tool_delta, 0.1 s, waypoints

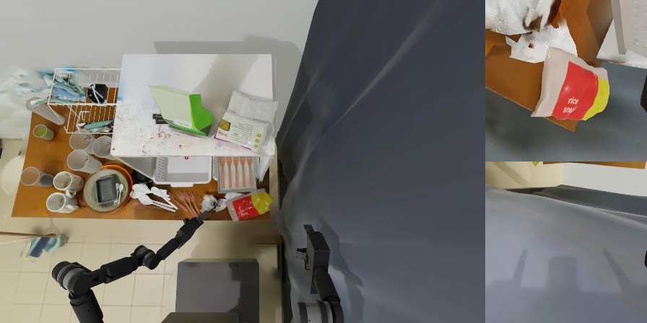R 221 975 -25, -1 83 56, -2 -56 83, 86. L -187 1343 63, 57 55 61, 39 -83 40, 86. Camera 1458, 0 97 25, 100 0 0

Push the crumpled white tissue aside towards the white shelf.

R498500499500500500500 L501488509501500500500
